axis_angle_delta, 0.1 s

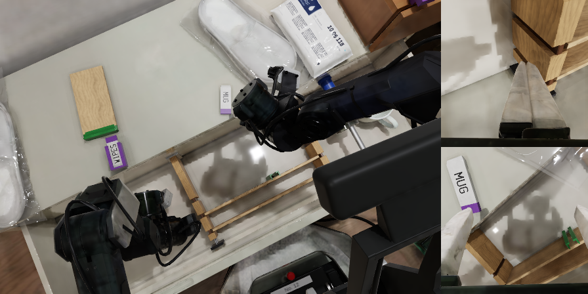R 408 -40 45, 43 -5 -90, -57 -79 -23, 98. L 239 192 -130, -14 -50 -85, 4 -87 50, 0. Camera 251 119 762, 17 -7 -98, -40 -92 0

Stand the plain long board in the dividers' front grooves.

right position: 3.0 -0.8 1.3; rotation: -0.24 -0.52 0.82 8.6; gripper: 9.9
left position: -0.3 1.0 -0.7; rotation: 0.95 0.20 0.23 2.2
